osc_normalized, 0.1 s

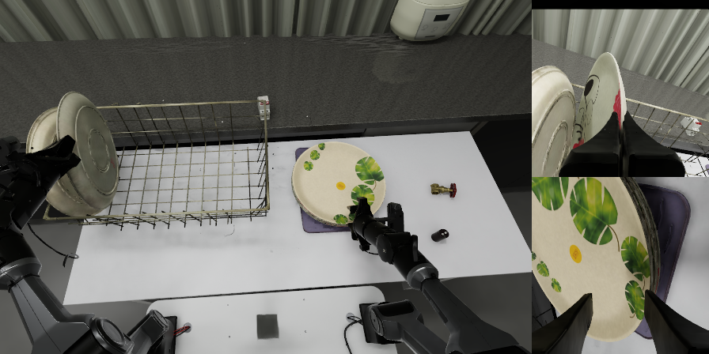R 267 -262 94, 60 8 -80, -79 -6 -61, 47. L 369 411 380, 96 -11 -25, -2 -95 31, 3. Camera 4 5 865, 47 -3 -88, -6 -100 0

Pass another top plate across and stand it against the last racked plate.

[0.008, -0.006, -0.012, -0.002, -0.002, -0.012, 0.05, 0.001, 0.014, -0.012, -0.016, 0.008, 0.010, 1.00]
